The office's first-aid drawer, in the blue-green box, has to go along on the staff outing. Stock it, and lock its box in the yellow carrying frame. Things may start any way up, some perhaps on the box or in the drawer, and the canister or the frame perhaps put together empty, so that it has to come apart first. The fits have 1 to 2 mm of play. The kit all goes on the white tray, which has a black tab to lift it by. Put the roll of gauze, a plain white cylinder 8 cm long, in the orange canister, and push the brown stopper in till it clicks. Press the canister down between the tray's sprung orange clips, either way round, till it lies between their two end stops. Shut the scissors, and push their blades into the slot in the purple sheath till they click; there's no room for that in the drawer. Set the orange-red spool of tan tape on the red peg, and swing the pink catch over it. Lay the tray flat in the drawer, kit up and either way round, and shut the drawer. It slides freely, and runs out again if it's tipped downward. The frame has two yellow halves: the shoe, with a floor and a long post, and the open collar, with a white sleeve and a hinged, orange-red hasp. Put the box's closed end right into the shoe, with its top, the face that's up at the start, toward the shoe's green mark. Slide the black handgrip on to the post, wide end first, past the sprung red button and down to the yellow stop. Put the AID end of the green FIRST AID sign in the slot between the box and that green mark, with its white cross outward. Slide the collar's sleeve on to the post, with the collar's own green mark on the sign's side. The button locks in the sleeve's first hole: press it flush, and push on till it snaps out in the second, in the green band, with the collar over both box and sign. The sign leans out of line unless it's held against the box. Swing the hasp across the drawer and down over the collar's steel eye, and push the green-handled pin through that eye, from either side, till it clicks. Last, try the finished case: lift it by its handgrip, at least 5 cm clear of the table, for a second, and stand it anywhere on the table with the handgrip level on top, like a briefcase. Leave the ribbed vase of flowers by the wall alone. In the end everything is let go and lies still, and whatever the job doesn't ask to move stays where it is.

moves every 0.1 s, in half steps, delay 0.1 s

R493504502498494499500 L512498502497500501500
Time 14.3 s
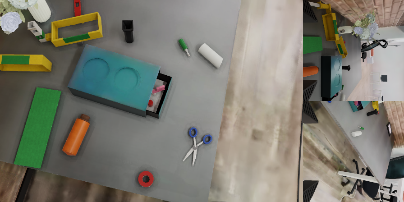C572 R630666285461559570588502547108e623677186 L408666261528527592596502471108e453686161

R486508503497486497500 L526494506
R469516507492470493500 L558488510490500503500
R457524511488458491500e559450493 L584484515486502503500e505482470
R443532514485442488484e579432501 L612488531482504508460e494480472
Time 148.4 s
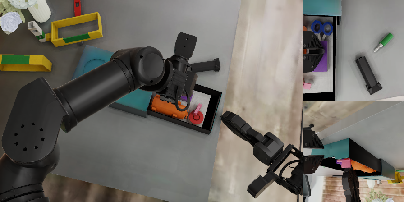C572 R555717311437534570477406526013e653641229 L520714330506598519595501468009e450625272

L497500501500500500512
L499500502500500500505
hold
hold
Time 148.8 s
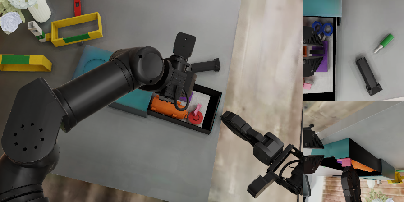C572 R555717311437534570477406526013e653641229 L519714330506598519595500468021e450625272

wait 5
L498488499
L498476499
L502460494
L503450486
L511466461
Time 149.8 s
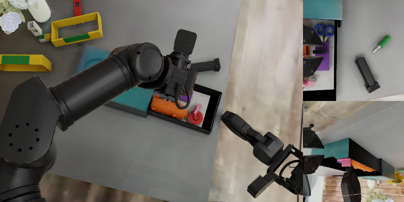C572 R555717311437534570477406526013e653641229 L519709329506598519595501468022e449623271

L516488442
L524504432498502499478
L528506438498502499478
L536512456498502499486
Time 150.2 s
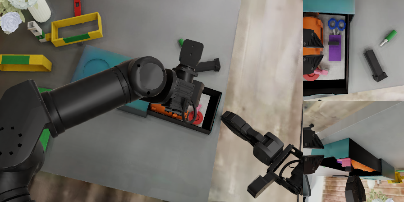C572 R555717311437534570477406526013e653641229 L523706320505598519595501469007e445622270

L541516471
L525524484
L508532490
L502530494
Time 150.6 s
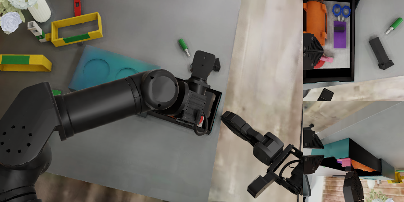C572 R555717311437534570477406526013e653641229 L529709315506598519595500468000e447625271

L507522494
L511512494
L512506492
L507504494
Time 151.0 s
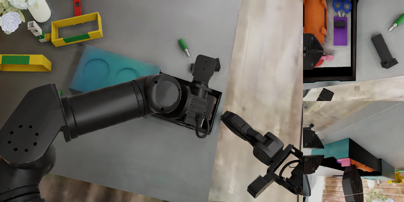C572 R555717311437534570477406526013e653641229 L531712314506598519595500468000e448627271

L501504496
L501504498
L501502498
L500502496
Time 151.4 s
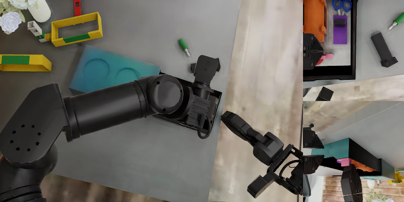C572 R555717311437534570477406526013e653641229 L531712314506598519595500468000e449627271

L500502496
L500502496
L499502497
L499502497
L499502497
L499502497
L499502497
L499502497
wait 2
L498490499
L498478499
L490450505504502501538
L482428508507506505538
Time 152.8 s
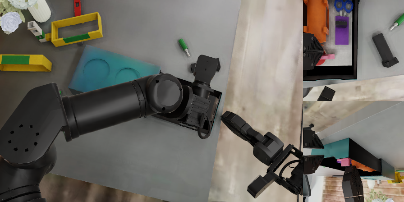C572 R555717311437534570477406526013e653641229 L530710313505598518595501468003e448625271

L436428516520522525531
L393440521530536544513
R490500505 L374454520532540551500
R478500507 L372460521530540550500
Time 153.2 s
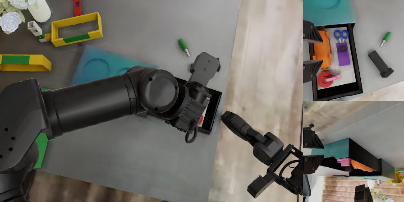C572 R555717311437534570477406526013e653642229 L514698316488594533584527453037e443614269

R462496515 L369472518525542551500e471432476
R449494521 L367478517525542552500e472436474
R441492524 L363482516522542554500
R441492524 L365490510518540552500
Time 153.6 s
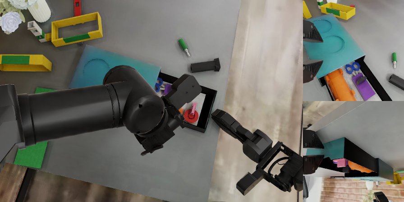C572 R547718313438535570477406526013e650648231 L486692321470576557550564441038e436604265

R444492523 L369496507513540550500
R442494523502502501500 L367500504510542551500e445490464
R442496523e463552507 L367502504508540550500e442488456
R441496520 L365504499505540549500
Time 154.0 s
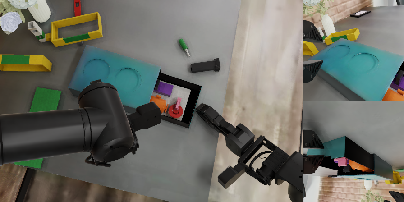C572 R535717318438535570477406526013e643658233 L458691324465556575503581441038e425602258

R446496522 L366508497501540548500
R446496522 L360510495500542549500e471434442
R446494522 L348514493497546552500e499412452
R446494522 L332520486492544555500e517418468
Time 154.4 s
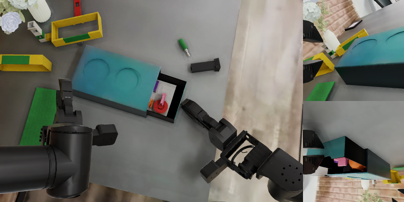C572 R525717321438535571477406526013e637666235 L438691326472544586467579449038e416597249

R449494521 L325524481486542557500e530440490
R450496519 L327522482485540554500
R454496519e458530509 L342524488482540551500
R457496518e460526508 L346530487480542552500
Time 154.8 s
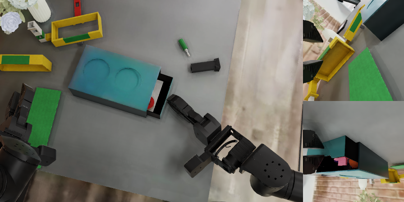C572 R515717325438534571477406526013e629672239 L409696325488542590426556464038e422586247

R466498515 L356540485476542551500
R470498512 L360548484474542550500e493564529
R476498512 L385546487476536544500e486566520
R479496509 L400542487479528537500
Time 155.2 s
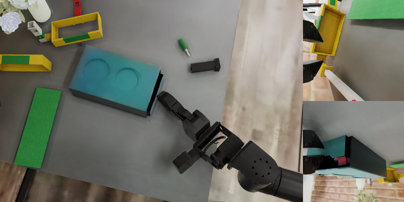C572 R507717328438534571478406526013e622676241 L379705322500556583402517489038e424595254

R499496504 L440530494484522524500
R514496497 L458518497490514515500
R514484491513502510500 L483508500495506507500
R508472486524502520500 L494502500
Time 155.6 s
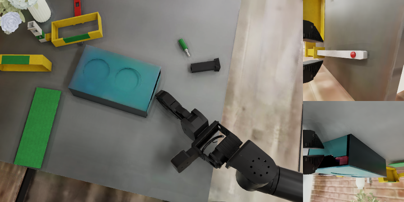C572 R506715328438531572479405523013e621677241 L367711321502564577400501501038e423604257

R503478482525500523500
R498474484527500523500
R496482488519500518500
R497492490513500511500
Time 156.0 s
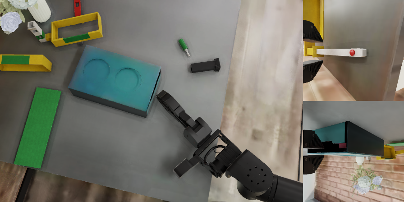C572 R506708325435506576496400504013e621679236 L367711321501564577400501501038e423604257

R501496498507500505500
hold
hold
hold
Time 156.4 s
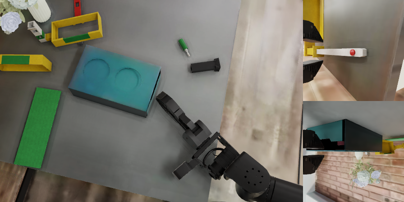C572 R506707324434500575500400500013e619680235 L367711321501564577400501501038e423604257

hold
R495502509500498500500
R488506515500496500500
R482500523 L501510509
R480498524502496501500 L500520517
R478496524 L503530531
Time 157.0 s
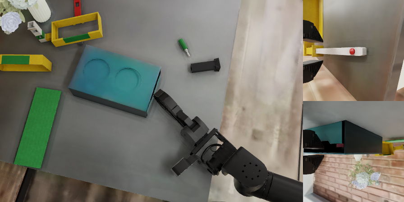C572 R504709327433501574499400500013e617680237 L366712322501564577400500501038e423606257

R482496525 L502536539
R482496519 L503530536
R483498517 L503524527
R488500508500500500488 L501512515500500500462
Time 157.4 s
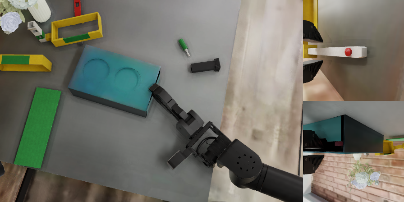C572 R500708331432500573500400499012e614681240 L366718328501564577400500502038e423612258

R495502502498500499488 L502504507500500500462
R498502499500500500493 L501500503502500501473
L502500501502500501487
L502500501501498498487
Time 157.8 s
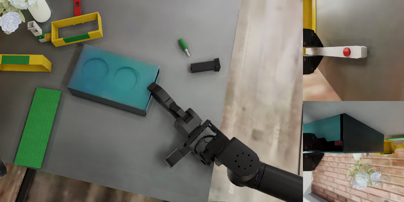C572 R499708332432500574500400500003e613681241 L366719329501564577400500502014e423614259

L502500501501498498487
hold
L504500501
L504500501
hold
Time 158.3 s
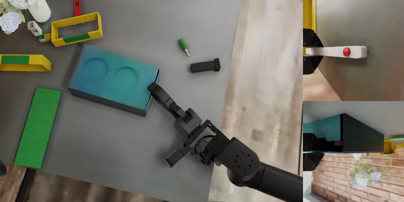C572 R499708332432500574500400500003e613681241 L366719329501564577400500501014e423614259

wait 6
R498492506498496495498 L504488500
R496482511497494490498 L507476498
R494452528495488479498 L510444495
R489428539494484470497 L514420492
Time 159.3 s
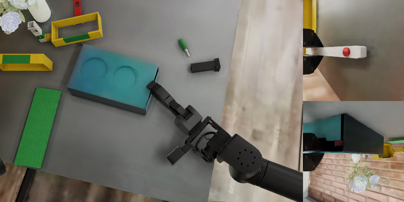C572 R499707334430507571493400503004e614678244 L368716328501564577400501501014e424610259

R487402551499480470496 L527412485504498495490
R485398554500478468496 L538414474504494489490
R483398554501478464496 L560434457508486475490e498406454
R482398553503480465496 L576446448512480464490e482414437
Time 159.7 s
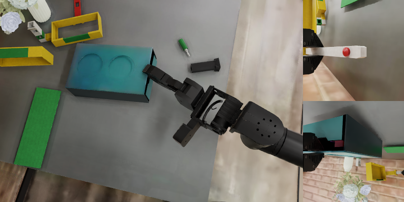C572 R496694341425530559467406506005e618666257 L376701324504562578400508498014e428594256

R480402552503480465496e467432575 L587456448514478458490
R476406551506480464496 L590456456514480458490
R476412544507480464496 L595460466513478456490
R477418538507478464496 L597462476512476453490
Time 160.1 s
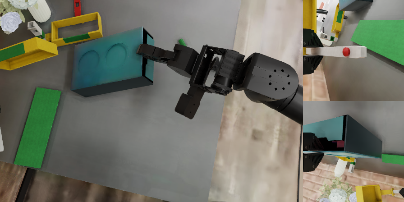C572 R492680349428552546441419500005e611652272 L394693313508554584409538485014e424579243

R476426529508478462496 L605464494512476451490e467470425
R477432525510480463496 L608468503511476449490e456486425
R479440515512480464496 L612468509512476447490
R484448509512480464496 L613470512509476448490
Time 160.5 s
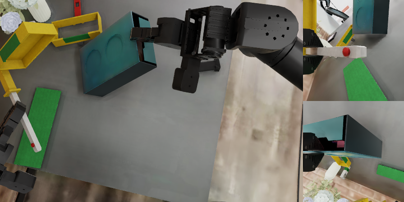C572 R488670353439570538422439486005e597634283 L415687311509544589433569473014e417575230

R487454499512478464496 L614474510508476447490
R492460493514478463496 L615472513507478449490
R501462486516480463496 L617476509505478448490e432580459
R506464479516480463496 L619476508503478448490e429612468
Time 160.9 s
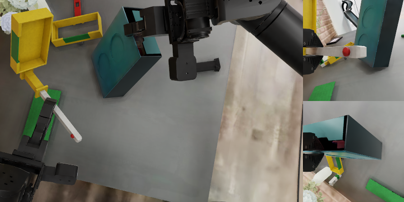C572 R487664351455582535412465468005e583619287 L437684313507538592469589466014e407583221

R514468482515472472496 L618478505501478447490
R518468488514468482496 L620478506501478449490
R529472498511466487500 L619482503497478447490
R526472499510462491500 L628484502494476444490e530552604
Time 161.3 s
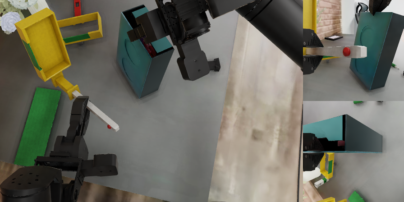C572 R491661347464587534416486447003e577609286 L459681313504537593508592463014e398605222

R529470503508460495500 L635486505493476441490e549532616
R530470505510458497498 L639486507491474441490e561526614
R530470505510458497498 L630494503488476444490
R535472505508454497498e532446489 L617498502486478447490
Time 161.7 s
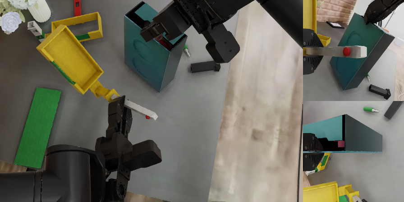C572 R497659347458587527436492424003e576601285 L484679312503543590550578462014e407612242

R540476507508454495498e537448487 L609504501483478450490
R545476511510450495498e541456488 L608506503482478452490
R546482514508458495498 L601512516480478452490
R537486510508470495498 L596518529478478453490
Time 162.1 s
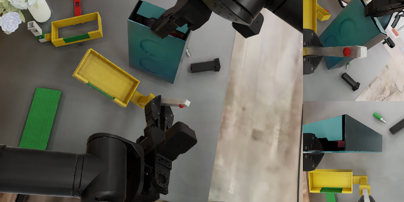C572 R504656348453587515464496407003e582594283 L508680312506553585580548464014e419619256

R519486505507480498498 L586522549478480457490
R509484504504486500498 L583526562478480457490e555530534
R503486503502494501498 L563524563480482464490e547522527
R500488504 L553520557483486472490
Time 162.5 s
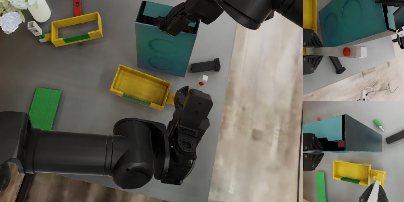C572 R508656348453588510477499403003e586592282 L525685319513563577594517470014e429626263

R497488503 L533514543490488481490
R497488503 L520508527494492487490
R497488503 L508506514498496495490
R496488500 L502500507
